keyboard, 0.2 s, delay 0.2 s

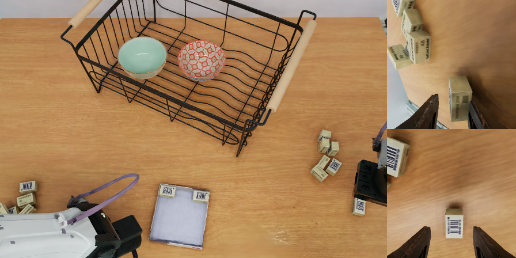R 348 671 226, 3 99 10, 95 1 -31, 40. L -295 699 142, -68 67 28, 61 74 -28, 28. Camera 721, 0 87 49, 100 0 0

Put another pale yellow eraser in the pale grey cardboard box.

L> d4 r9 s1 l1
